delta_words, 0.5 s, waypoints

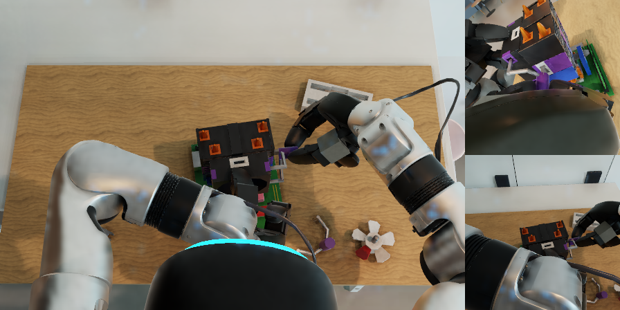R 78 751 313, -82 45 -34, -8 50 86, 13, tips -30 75 133, -27 95 125, -56 40 57. L 9 714 270, 10 2 99, 0 100 -2, 2, tips -2 79 127, 2 87 129, 43 42 57. Camera 859, -1 92 38, 100 1 0

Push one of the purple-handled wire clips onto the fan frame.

R left 5 near 1 tipaway 0 close 13t500500500i500500500m500500500 L right 0 close 2t500500500i500500500
